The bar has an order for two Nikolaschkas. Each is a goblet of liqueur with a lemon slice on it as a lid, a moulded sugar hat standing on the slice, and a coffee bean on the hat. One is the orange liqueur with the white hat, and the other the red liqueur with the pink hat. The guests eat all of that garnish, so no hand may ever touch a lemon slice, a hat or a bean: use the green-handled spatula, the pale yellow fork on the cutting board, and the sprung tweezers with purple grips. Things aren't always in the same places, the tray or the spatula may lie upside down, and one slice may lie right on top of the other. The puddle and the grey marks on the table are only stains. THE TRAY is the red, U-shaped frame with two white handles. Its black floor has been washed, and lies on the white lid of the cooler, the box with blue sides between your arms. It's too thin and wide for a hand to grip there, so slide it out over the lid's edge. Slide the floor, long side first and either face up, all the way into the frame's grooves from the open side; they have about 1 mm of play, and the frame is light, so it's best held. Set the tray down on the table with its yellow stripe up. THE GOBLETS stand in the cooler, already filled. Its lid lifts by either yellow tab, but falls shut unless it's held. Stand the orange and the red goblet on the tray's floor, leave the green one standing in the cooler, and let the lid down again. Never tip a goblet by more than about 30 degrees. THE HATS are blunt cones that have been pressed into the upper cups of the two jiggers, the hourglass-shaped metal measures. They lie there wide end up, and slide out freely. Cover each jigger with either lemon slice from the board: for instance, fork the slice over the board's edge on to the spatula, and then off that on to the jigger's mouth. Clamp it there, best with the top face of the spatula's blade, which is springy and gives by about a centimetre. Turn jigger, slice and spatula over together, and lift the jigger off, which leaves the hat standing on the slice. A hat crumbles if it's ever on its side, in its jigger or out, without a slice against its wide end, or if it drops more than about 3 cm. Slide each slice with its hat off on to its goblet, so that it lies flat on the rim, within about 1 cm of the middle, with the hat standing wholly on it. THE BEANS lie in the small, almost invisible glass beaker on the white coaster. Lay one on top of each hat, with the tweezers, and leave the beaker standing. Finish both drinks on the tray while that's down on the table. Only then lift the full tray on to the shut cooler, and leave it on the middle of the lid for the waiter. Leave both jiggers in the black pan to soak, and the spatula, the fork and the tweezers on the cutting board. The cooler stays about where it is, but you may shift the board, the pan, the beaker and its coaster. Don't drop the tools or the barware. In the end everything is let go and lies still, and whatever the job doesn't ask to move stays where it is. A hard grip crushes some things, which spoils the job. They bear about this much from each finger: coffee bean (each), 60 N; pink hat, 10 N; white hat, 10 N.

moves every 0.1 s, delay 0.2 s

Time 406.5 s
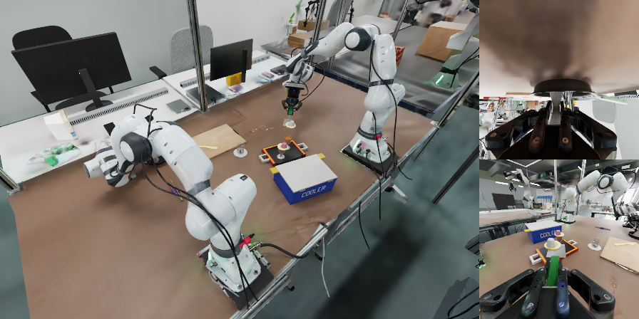C544 R580703564479537410403499523020e655591567 L378726496554541574420499560020e426626404

L498499498
L498499498
L498499498
L498499499
L499499499
L499500499
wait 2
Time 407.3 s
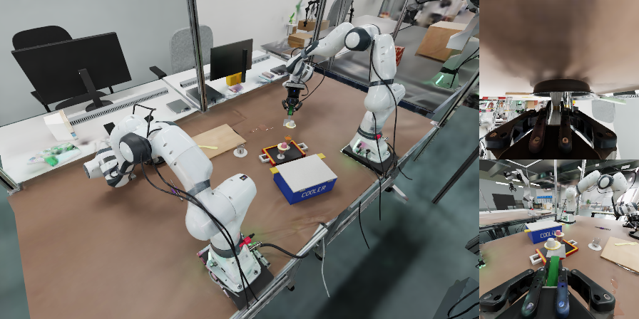C544 R580703563479537410403499523020e655591567 L377726496554540574419499559020e426627404

hold
hold
hold
hold
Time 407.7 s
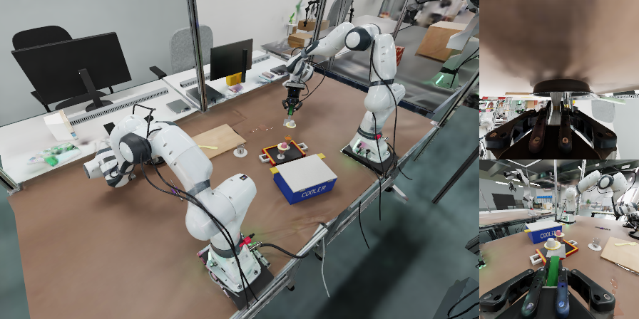C544 R580703563479537410403499523020e655591566 L377726496554540574419499559020e426627404

hold
L501500499500500500540
L501500499500500500540
L501500499500500500540
L501500499500500500532
